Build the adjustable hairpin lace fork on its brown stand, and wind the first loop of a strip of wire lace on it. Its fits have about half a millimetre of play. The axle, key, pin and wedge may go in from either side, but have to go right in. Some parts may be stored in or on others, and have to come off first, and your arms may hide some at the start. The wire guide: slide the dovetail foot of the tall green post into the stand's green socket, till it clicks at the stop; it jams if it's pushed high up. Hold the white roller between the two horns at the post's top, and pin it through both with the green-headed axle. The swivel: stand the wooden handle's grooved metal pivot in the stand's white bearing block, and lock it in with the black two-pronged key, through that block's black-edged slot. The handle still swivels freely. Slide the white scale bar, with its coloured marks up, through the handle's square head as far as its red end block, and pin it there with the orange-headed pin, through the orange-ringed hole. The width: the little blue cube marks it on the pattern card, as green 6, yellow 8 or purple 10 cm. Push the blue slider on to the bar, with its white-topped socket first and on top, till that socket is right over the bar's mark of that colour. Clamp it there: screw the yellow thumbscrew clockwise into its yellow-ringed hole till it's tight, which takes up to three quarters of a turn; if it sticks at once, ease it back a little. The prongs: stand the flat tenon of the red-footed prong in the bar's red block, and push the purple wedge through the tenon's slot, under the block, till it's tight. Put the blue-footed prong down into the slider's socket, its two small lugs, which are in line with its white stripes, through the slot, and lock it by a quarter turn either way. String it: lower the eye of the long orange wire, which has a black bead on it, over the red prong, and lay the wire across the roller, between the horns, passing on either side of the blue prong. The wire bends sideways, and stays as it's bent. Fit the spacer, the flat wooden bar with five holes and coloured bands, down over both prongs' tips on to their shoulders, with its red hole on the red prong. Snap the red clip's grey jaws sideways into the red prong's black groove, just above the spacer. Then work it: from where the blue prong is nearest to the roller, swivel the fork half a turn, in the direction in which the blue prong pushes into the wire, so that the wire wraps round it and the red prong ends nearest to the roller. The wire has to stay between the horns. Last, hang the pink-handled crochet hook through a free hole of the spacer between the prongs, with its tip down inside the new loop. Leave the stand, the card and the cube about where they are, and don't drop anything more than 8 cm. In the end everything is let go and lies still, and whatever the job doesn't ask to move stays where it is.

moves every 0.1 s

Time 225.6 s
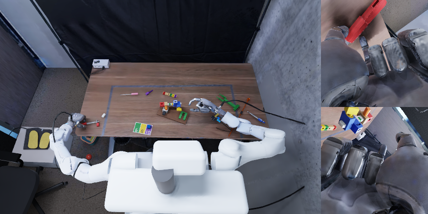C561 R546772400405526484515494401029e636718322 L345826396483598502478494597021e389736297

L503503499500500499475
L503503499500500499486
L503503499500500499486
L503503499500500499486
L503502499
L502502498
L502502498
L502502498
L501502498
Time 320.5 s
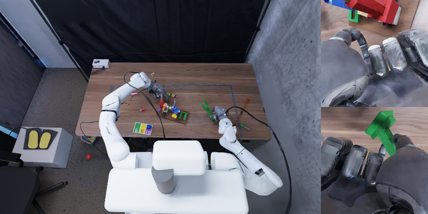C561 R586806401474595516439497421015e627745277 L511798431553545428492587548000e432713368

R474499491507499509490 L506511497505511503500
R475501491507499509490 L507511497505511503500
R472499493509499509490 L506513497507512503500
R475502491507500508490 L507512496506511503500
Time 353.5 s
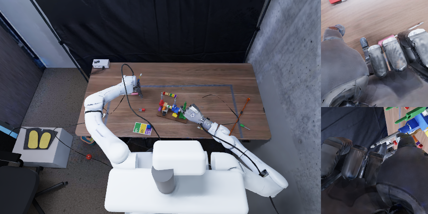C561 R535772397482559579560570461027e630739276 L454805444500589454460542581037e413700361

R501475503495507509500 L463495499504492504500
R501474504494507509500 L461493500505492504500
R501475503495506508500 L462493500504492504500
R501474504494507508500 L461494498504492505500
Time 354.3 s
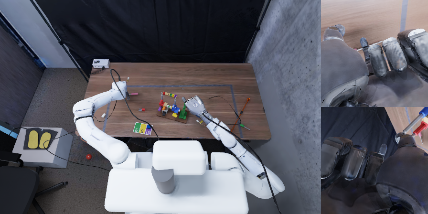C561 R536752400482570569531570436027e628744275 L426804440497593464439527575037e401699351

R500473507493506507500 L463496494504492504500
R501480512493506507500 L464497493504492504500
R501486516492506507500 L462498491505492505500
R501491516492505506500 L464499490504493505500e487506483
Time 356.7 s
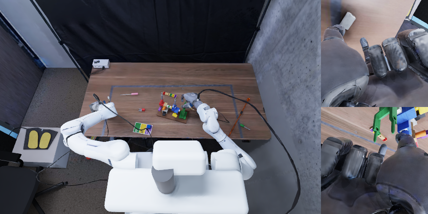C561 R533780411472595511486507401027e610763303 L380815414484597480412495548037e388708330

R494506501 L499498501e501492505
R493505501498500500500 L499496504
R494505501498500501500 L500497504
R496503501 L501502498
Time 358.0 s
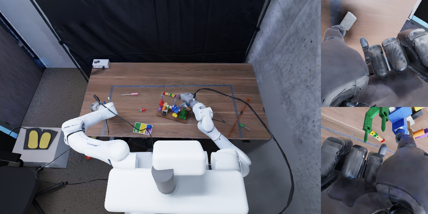C561 R528782413472595509483504402027e605765308 L380818415484597481412495547035e389708332

R485503501499501500500 L501518495
R488503501 L501515498
R488502501 L501514497
R492502500 L500510498e504500507
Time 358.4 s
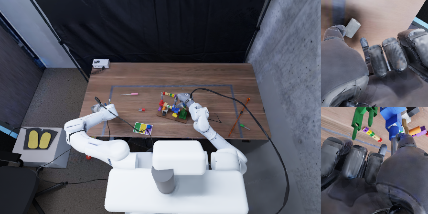C561 R523783413472596509482504402027e601766311 L380823414484597480412495547035e391711333

R494501501 L500509498e503498507
R494501501 L499505501
R493501501 L500504503
R494502500 L500506499
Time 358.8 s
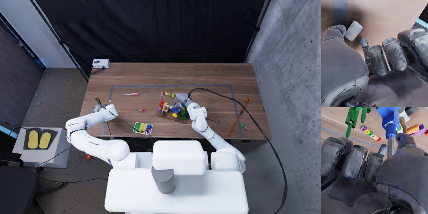C561 R521783414472596509482504402027e600767312 L380825414484597480412495548035e391711335

R497501500 L500506497500500501492
L500505498500500501492
R500500500500501500472 L500503499499500500471e502497505
R500500500500501500472 L500502499499500500474e501496504
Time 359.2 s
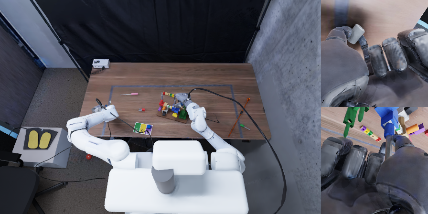C561 R520783414472596509482504402010e599767312 L380827414483597480412494548017e392711336

R500501499500500500493 L500500500500500500486
R501500500500500500493 L500500499500500500486
R501500500500500500493 L500500499500500500486
R501501500
R501502500
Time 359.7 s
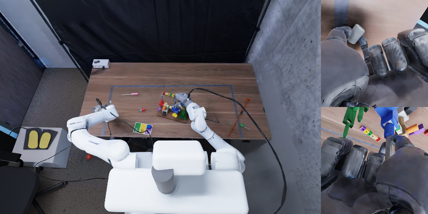C561 R520783414472595509482504402010e599767312 L380827414483597480412494548017e392711336

hold
hold
hold
hold
R501501501500495500493
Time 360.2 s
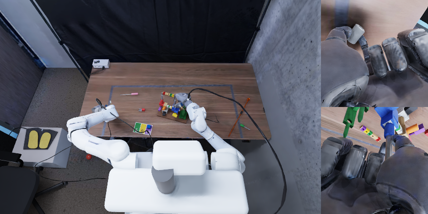C561 R520783414471595509483504402010e600767312 L380827414483597480412494548017e392711336

R501501503500490500493
R504501505499487500493
R505501506499484499493
R506501508500483499493
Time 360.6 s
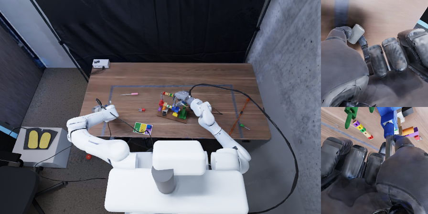C561 R520783415470595502504504400010e607762314 L380827414483597480412494548017e392711336

R506501510500482499493
R506502510500482500493
R506502510500482500493
R505502510500481499493
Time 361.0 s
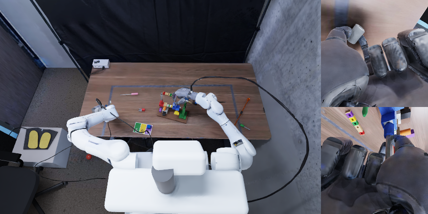C561 R521783418470595494532504405010e612755322 L380827414483597480412494548017e392711336

R504502511500481499493
R503501511500481499493
R503502511500482499493
R502502511500482499493
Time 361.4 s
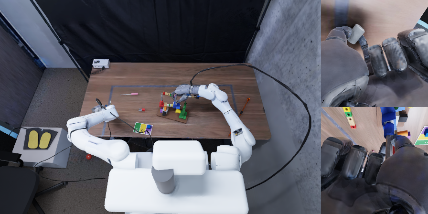C561 R522783420473595487554504416010e611749333 L380827414483597480412494548017e392711336

R501501511499481499493
R501501511499481498493
R500501512500481498493
R500501509500489499493
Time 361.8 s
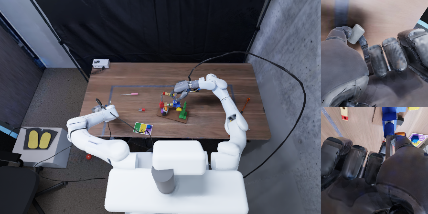C561 R522783423478595480576504435010e602739351 L380827414483597480412494548017e392711336

R501501506
R501502501
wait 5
R500501500
R500500500500500501493
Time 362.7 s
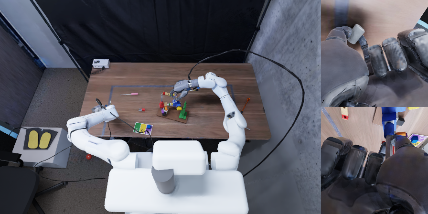C561 R522783424478595479577504436010e600738353 L380827414483597480412494548017e392711336

R500500500500500501526
R500500500500500501526
R499500499500500501516
R497497499
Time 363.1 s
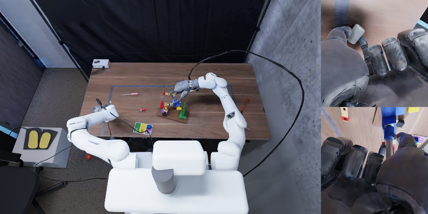C561 R522785424478595479577503436030e600738353 L380827414483597480412494548017e392711336

R497496499
R498496500
R499498500
hold
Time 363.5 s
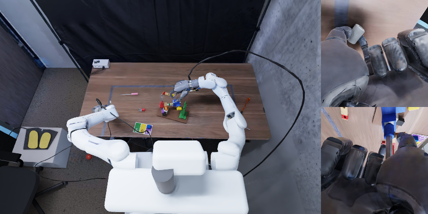C561 R522784424477595479577504436030e599737354 L380827414483597480412494548017e392711336

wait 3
R507498509
R515496518
R523493525500501499506
R527491526500501499506
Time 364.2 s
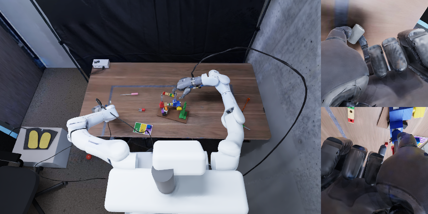C561 R528783430477595479577505437034e597732358 L380827414483597480412494548017e392711336

R526492523
R530492513500506497500
R535492504501511494500
R533499494501509494500e550521464
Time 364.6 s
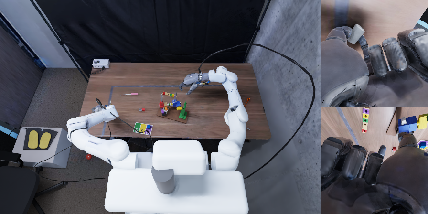C561 R541779435479596482570502429035e602729357 L380827414483597480412494548017e392711336

R529504486501508494500e543513465
R530505486501509493500
R528505485501508494500
R527504485501508495500
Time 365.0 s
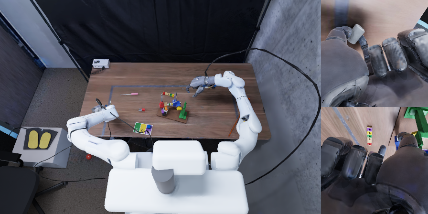C561 R553781431485598485561497421035e617732344 L380827414483597480412494548017e392711336

R530504485501510494500
R529505486501509495500
R528505485501509495500
R531506484501510494500
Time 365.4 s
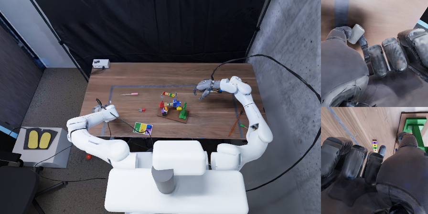C561 R565782426491599489548494413035e627731331 L380827414483597480412494548017e392711336

R528506485501509494500
R527507484500509494500
R530508483500510494500
R528507485501509494500
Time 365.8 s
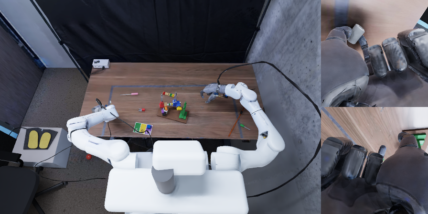C561 R577784421497600491535492407035e634726318 L380827414483597480412494548017e392711336

R527507484501509494500
R530508483500510494500
R528508484500509494500e506495473
R527509483500509494500e503503472
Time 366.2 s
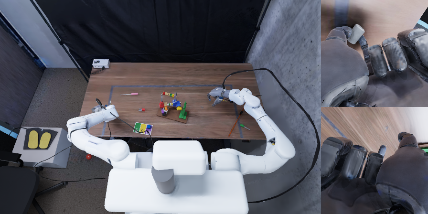C561 R587786416504600492523491403035e638719309 L380827414483597480412494548017e392711336

R529509482501510495500
R528507485501509494500
R528509484500509494500e497521473
R530509483500511495500e494531472
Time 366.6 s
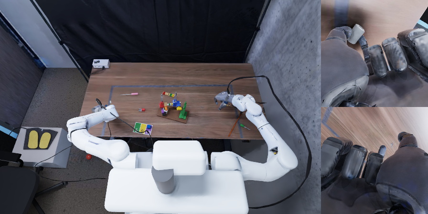C561 R600790409512599492507491401035e638723297 L380827414483597480412494548017e392711336

R526506486501510496500
R527505487502510495500
R529507485501511495500
R526509485500510496500
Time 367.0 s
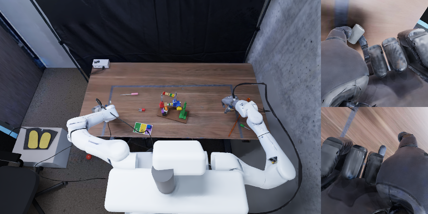C561 R612792404517598491492493401035e637729287 L380827414483597480412494548017e392711336

R527508486501509495500
R530509485501510494500
R526509485500510495500
R526510486500510495500
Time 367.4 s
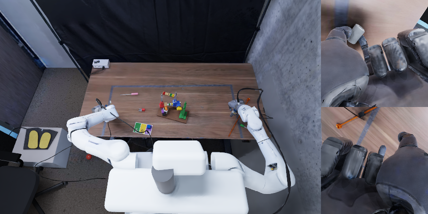C561 R623796399524597490478495403035e635732280 L380827414483597480412494548017e392711336

R528511485501510494500
R526511486501509495500
R525512485500509496500
R529512486501511495500
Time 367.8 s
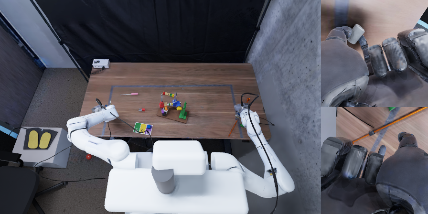C561 R635800394530595488464499407035e633734275 L380827414483597480412494548017e392711336

R525512487501510495500
R522515486500509495500
R522516487500509495500
R520516488500508496500
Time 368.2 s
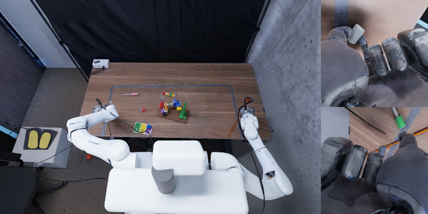C561 R645804390535592485452504412035e632735272 L380827414483597480412494548017e392711336

R513513491500506498500
R508513495500504499500
R505513497
R503513499500501499500
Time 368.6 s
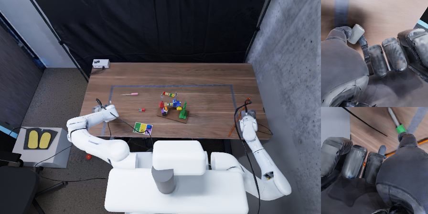C561 R649809387536592483448505415035e631737272 L380827414483597480412494548017e392711336

R503510499
R502509499500501500500
R503507500500502500500
R503507500
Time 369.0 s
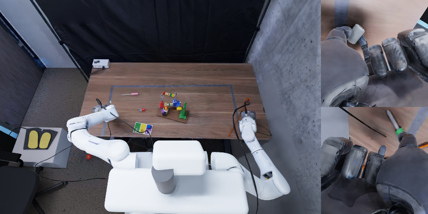C561 R650812387537591483447505415035e630738272 L380827414483597480412494548017e392711336

R502507500
R502506500500501499500
R501503500
hold
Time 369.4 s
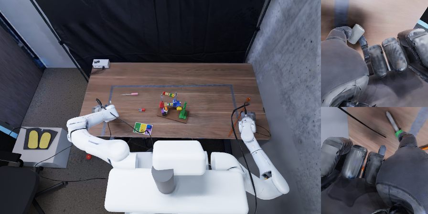C561 R651814387537591482446506416035e630739273 L380827414483597480412494548017e392711336

hold
hold
R499510501500500500495
R497519502500500500495
R497520501
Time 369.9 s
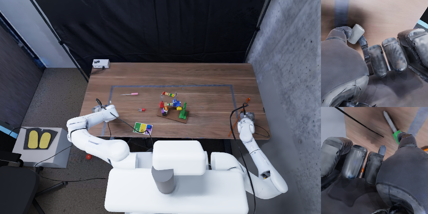C561 R650817387537591482446506416033e630740274 L380827414483597480412494548017e392711336

R497516501
R498513502
R498512501
R499509501
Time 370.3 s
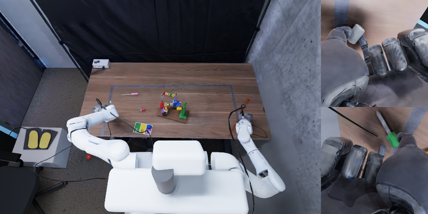C561 R650824388537591482446505416033e628743275 L380827414483597480412494548017e392711336

R499507501
R499507501
R499508501
R500507501
